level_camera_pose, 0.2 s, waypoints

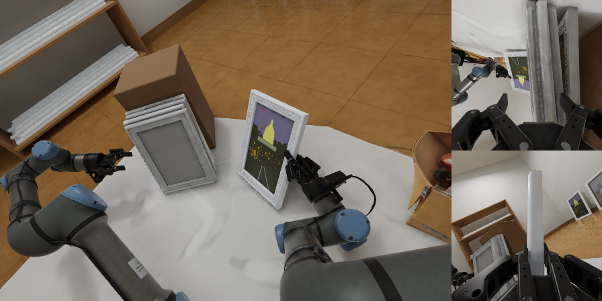R 8 670 522, -37 -32 87, 71 51 49, 25. L -643 665 644, 96 26 0, -6 23 97, 87. Camera 881, -24 73 64, 95 31 0
R502668381463468587571551549025 L339666411596526500494523597087

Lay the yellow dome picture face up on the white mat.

R503669377473472592571559539000 L339666411596527500494523597088
